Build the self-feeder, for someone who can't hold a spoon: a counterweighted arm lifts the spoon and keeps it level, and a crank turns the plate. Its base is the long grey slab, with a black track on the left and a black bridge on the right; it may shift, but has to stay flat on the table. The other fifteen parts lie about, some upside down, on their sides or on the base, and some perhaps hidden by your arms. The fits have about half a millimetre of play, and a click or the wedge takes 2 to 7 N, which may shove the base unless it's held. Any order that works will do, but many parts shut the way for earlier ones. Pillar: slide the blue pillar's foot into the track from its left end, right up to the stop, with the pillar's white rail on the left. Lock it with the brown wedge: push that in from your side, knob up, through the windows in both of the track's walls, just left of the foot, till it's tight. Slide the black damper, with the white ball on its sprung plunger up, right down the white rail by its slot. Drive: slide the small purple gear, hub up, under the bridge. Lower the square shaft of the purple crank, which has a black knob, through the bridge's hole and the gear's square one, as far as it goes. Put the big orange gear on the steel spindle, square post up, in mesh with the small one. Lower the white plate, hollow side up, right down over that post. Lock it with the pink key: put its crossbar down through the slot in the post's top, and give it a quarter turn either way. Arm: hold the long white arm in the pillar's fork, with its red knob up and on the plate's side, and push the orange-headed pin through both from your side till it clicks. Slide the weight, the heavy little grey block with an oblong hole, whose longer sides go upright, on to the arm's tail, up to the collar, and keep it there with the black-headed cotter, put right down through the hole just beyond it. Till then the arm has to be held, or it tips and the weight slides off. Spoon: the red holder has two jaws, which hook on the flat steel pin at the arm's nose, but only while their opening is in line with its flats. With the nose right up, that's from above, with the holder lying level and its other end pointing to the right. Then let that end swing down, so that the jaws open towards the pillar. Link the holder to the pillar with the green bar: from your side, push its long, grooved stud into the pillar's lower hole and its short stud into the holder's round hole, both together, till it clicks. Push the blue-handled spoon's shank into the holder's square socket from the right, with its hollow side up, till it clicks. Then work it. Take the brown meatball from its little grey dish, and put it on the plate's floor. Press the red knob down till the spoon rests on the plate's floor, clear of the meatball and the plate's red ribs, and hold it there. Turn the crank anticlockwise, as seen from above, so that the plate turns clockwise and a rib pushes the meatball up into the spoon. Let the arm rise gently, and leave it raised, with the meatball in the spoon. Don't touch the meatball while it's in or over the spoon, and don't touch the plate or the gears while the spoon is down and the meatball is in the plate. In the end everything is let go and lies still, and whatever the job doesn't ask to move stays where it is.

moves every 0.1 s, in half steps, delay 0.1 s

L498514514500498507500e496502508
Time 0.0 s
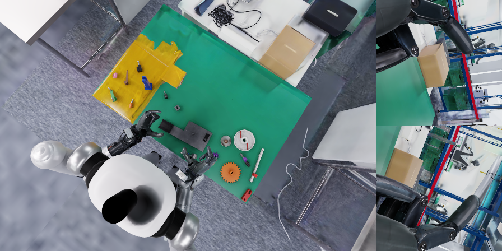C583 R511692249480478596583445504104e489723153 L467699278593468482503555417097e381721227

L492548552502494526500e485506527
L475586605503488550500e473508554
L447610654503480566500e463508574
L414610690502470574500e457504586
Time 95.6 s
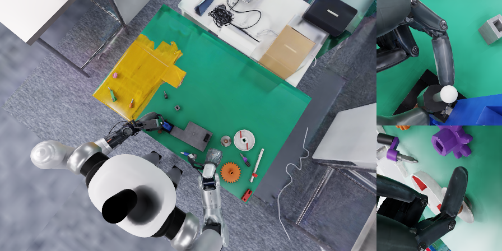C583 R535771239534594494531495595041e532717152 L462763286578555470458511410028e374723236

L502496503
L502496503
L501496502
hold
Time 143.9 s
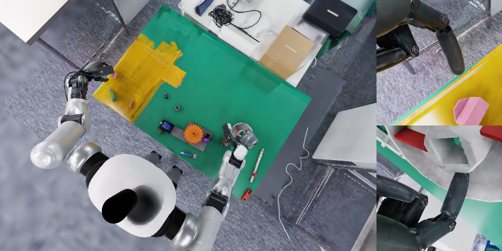C583 R577758274522596518577472557043e531711186 L377760363538592500481507402055e365713278

R319382606529462482490e451514512
R327382583530466487490e453512511
R353400555525474491490e462508509
R406436529516484495490e476504505
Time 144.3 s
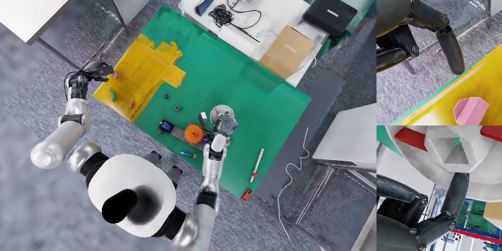C583 R544735293525587542557452566043e523714188 L377760363538592500481507402055e365713278

R460474510506494498490e490502503
R491496502
hold
hold
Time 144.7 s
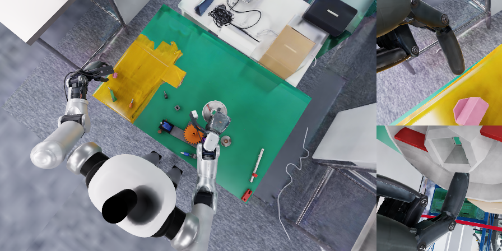C583 R536730296525585547553448566043e519715188 L377760363538592500481507402055e365713278

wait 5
R469542476488496504490e487512483
R399626418458486514490e456536446
R340682361436478522490e430548415
R355646370447482520490e436536423
R430564435477492510490e468516462
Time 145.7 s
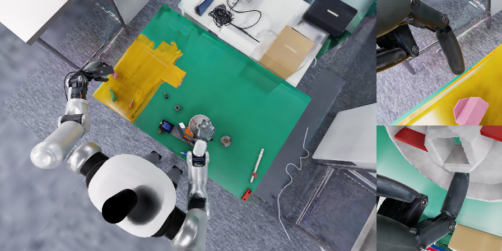C583 R515754278513597522550475583043e512720179 L377760363538592500481507402055e365713278

R485510487
hold
hold
hold
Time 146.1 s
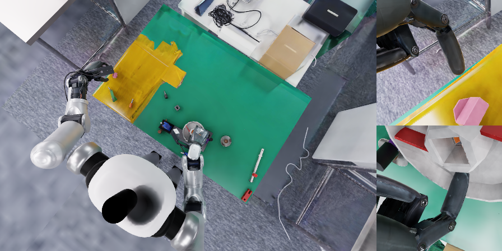C583 R510759273510598516548481585043e509722175 L377760363538592500481507402055e365713278

hold
R502502499
R500506497
R502508496
R504510495
R504510495
R502510496
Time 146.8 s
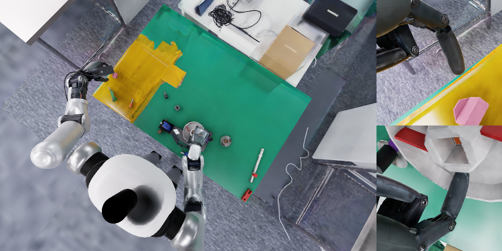C583 R510760272510598516548481585043e509722175 L377760363538592500481507402055e365713278

R502510496
R502508496
R502506496
R502504499
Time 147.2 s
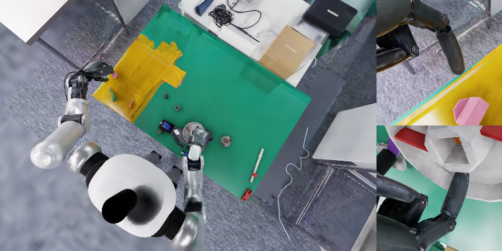C583 R510761272510598516549481585043e509722174 L377760363538592500481507402055e365713278

hold
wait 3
R500502500
R500506500
R500508500
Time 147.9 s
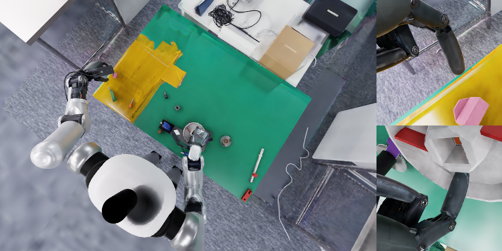C583 R510762272510598516549481585043e509722174 L377760363538592500481507402055e365713278

R500506500
R500506500
R500506500
R500508500
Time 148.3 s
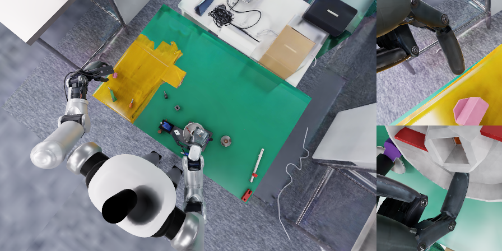C583 R510763272510598516548481585043e509722174 L377760363538592500481507402055e365713278

R500510500
R500512500
R500510500
R500508500
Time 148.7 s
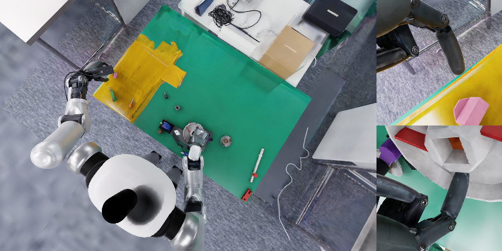C583 R510765272510598516548481585043e509722174 L377760363538592500481507402055e365713278

R500508500
R500510500e511498501
R500510500e511498501
R502508499
